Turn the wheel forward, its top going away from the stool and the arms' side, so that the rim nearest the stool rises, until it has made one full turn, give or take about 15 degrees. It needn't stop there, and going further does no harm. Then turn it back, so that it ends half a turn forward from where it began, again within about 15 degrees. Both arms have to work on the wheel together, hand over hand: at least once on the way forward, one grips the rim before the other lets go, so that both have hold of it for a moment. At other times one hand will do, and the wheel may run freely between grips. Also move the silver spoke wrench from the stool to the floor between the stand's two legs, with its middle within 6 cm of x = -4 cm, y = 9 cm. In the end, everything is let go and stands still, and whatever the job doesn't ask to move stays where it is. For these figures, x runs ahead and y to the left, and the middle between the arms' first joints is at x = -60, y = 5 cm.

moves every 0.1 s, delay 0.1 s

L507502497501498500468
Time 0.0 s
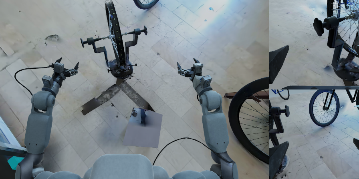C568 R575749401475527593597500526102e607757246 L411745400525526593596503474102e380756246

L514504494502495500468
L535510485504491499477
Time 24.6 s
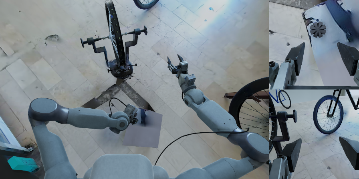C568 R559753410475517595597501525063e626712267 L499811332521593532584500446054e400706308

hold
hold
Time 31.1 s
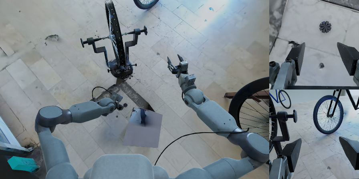C568 R559753410475517595597501525063e626712267 L475850365519593532587500451053e400725303

hold
hold
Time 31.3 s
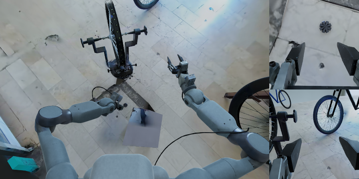C568 R559753410475517595597501525063e626712267 L475850365519593533587500451053e400725303

hold
hold
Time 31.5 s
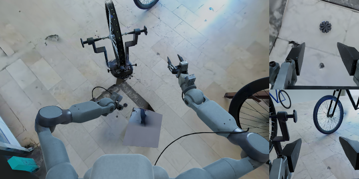C568 R559753410475517595597501525063e626712267 L475850365519593533587500451053e400725303

hold
hold
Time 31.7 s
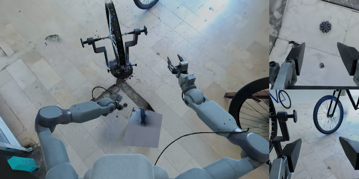C568 R559753410475517595597501525063e626712267 L475850365519593533587500451053e400725303

hold
hold
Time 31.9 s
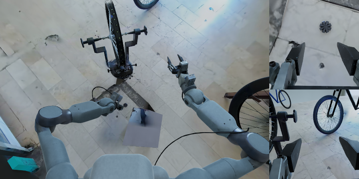C568 R559753410475517595597501525063e626712267 L475850365519593533587500451053e400725303

done
